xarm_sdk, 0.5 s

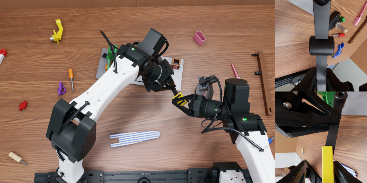R 238 -108 182, 34 83 -45, 13 -52 -85, 38. L 304 -91 164, -13 -63 -77, 40 -74 54, 12. Camera 27 32 912, 33 -1 -95, -2 -100 0
right.set_servo_cartesian([237.6, -107.7, 181.9, -118.0, -16.6, -13.9])
right.set_gripper_position(347)
left.set_servo_cartesian([304.4, -90.8, 164.4, 144.9, 20.4, 14.7])
left.set_gripper_position(105)

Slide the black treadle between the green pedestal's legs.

right.set_servo_cartesian([241.3, -111.0, 176.0, -119.3, -16.3, -14.9])
right.set_gripper_position(346)
left.set_servo_cartesian([304.6, -90.9, 164.7, 144.8, 20.3, 14.7])
left.set_gripper_position(0)
